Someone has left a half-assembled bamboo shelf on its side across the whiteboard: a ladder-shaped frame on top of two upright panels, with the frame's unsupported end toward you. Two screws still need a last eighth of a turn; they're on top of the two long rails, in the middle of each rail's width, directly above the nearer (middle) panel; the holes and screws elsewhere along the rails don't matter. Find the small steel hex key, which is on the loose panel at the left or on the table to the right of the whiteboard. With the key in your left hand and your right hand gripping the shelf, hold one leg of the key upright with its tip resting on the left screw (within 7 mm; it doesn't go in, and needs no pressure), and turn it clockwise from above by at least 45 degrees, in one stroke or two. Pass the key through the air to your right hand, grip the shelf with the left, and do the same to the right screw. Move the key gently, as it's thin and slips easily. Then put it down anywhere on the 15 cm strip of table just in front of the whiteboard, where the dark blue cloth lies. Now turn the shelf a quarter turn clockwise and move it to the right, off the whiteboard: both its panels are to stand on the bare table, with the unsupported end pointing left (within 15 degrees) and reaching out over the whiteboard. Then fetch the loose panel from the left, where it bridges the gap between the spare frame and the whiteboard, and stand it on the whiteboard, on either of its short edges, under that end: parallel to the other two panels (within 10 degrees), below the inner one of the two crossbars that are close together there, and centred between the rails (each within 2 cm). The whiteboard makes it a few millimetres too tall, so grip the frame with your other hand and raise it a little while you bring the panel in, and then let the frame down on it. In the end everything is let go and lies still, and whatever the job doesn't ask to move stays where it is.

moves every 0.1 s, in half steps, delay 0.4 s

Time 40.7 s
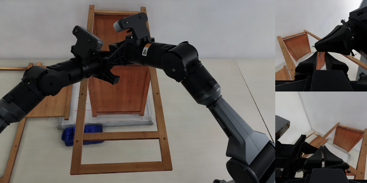C553 R491607365435546560571510569004 L494613363562534571575500434021

R503498493
R503500493
R503500495
R503498495
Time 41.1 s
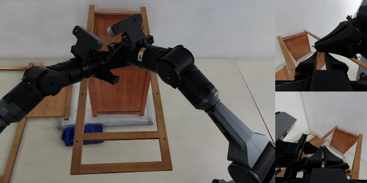C553 R490606364438544565572500569004 L494614363562534571575501434021

R504498497
hold
hold
hold
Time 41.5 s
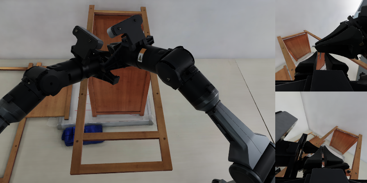C553 R490606364438544565572499570003 L494614363562534571575501434021

hold
L500500500500500500479
L500500500500500500479
L500500500500500500492
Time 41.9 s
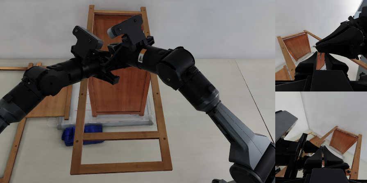C553 R491606364438544565572499570003 L494614363562534571575501434021

hold
hold
hold
hold
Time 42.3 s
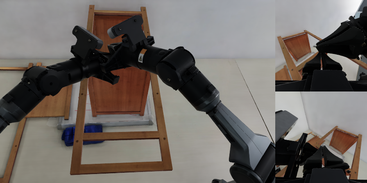C553 R491606364438544565572498570003 L493614363562534571575501434003

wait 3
R500498500500500500540
R500498500500500500540
R498500500500500500528
R498502498500500500509
R494506499
R494506499
R493506497
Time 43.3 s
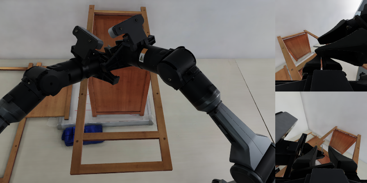C553 R492605364438544566572498569037 L494614363562535570575501434003

R493504497
R493504497
R497502494
R501500492
R510496482 L494498501500496498498
R517492475 L490498503498494498498
R528488472 L479496509498486500498
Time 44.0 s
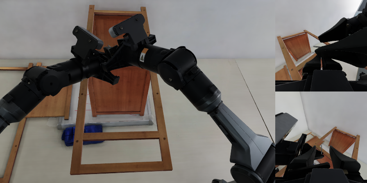C553 R492605364439543566572497569042 L494614363562535570575501434003

R540486472 L468492515496478501498
R552486484496504499500 L453488521496468503498
R558486495496506499500 L443486527496460503498
R563496517498508498500 L441492525494456503498
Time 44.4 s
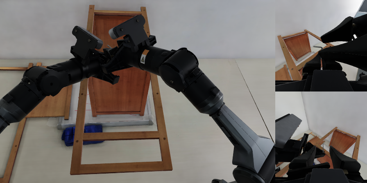C553 R492604361438543565571497570042 L493614364561535571576499435003

R568506534498510498500 L441496525492452503498
R566518551498512498500 L445502524494452503498
R564526561496512499500 L447508526494450503498
R547516544498510500500 L463514522495464505498
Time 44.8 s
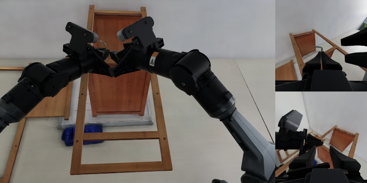C553 R497603358438545564571499570042 L487612367548536580586499449003

R542520548498508500500 L465520521497464505498
R541530559498510498500 L463520522499460504498
R536524551498508498500 L470516517498468502498
R536530551498508498500 L470518517498468502498
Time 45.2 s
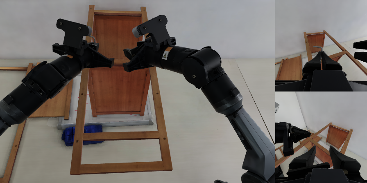C553 R506606365442548566575500566042 L479610370527537589596497472003

R536528551498508500500 L472520514499470504498
R536526551498510500500 L473520512499468504498
R528518538498508500500 L477516509499476504498
R525514533500506500500 L479516507501482504498
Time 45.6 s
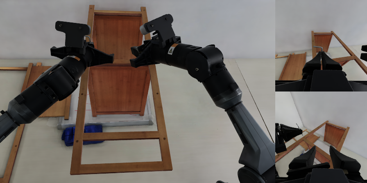C553 R511611371444549567577501564042 L475612372511538592599497489003

R525512531500506500500 L483516507501484504498
R527512532500506500500 L485518506499486504498
R525512531500506500500 L485522506497486507498
R524512527 L485524506497488507498
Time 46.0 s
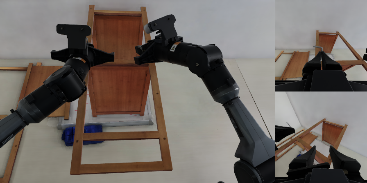C553 R514615377446551567578502562042 L473614374501538593600498500003

R524510525500506500500 L485522506497488507498
R524508525500506500500 L486522504497490507498
R524508525500506500500 L486522504497490507498
R521506521 L486520504497490507498
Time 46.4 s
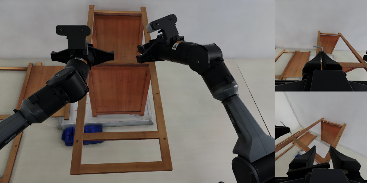C553 R516617380447551567579502561042 L472614374496537593600496505003

R518502515 L488518504497492507498
R516500512 L488518504497492508498
R516500512 L488516504497494508498
R516500512 L488516502497494507498
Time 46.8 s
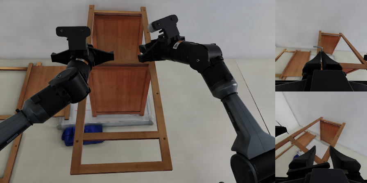C553 R517618382447552567580502560042 L472615374494537593600496508003

R516500512 L490512501499494506498
R512500510 L494508501
R507500505 L496504503
L500500500
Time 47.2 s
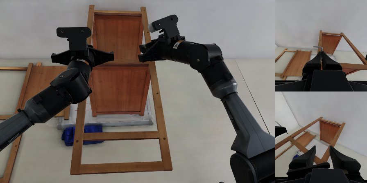C553 R517619383447552568580502560042 L471616375492537593600497510003

hold
hold
hold
R502504512496514499500 L500502500500502500498
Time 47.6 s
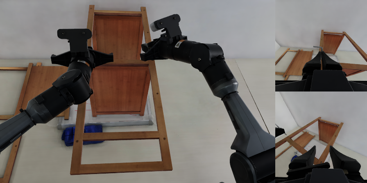C553 R519619384449551569581502559042 L470617375489537592599500512003

R504510524493528497500 L500506498
R505514534493540497500 L500510498502504500498
R506512538493544497500 L500508498504506499498
R506508538495544497500 L500502498506508497498
R507506535495544497500 L498494498506506497498
R509510533493544495500 L498492498504504497498
